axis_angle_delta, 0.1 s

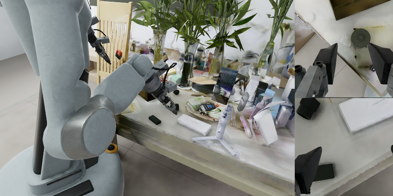R 392 -154 110, 55 3 -84, 3 -100 -1, 86. L 267 298 207, 47 -14 -87, -26 -97 2, 41. Camera -49 -720 631, 41 73 -54, 87 -49 0

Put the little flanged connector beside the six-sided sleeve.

right position: -1.1 2.1 -1.8; rotation: -0.19 0.94 0.27 4.4; gripper: 8.6
left position: -0.9 -0.7 -2.2; rotation: 0.40 0.90 -0.19 5.9; gripper: 4.1
